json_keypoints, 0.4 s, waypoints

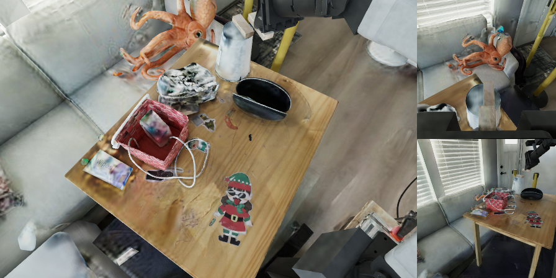R 523 -157 214, 81 -26 -53, -30 -95 1, 23. Camera 255 230 545, 34 -30 -89, -65 -76 1
{"arm": {"points": [425.8, -126.4, 277.7, 529.0, -136.7, 213.7, 516.2, -177.7, 214.0]}}

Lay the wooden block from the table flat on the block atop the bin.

{"arm": {"points": [438.5, -137.8, 280.5, 539.7, -146.5, 213.4, 527.8, -186.4, 213.5]}}
